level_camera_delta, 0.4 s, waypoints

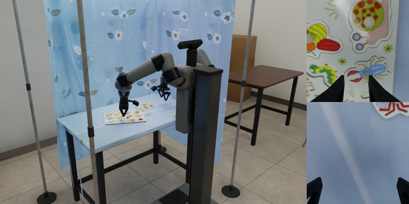R 87 739 2133, 0 100 0, -36 0 93, 88. L -218 768 1841, -5 100 1, 7 1 -100, 28. Camera 820, 0 34 94, 100 0 0

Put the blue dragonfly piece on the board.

R500502498501500500502 L641493594497461511501
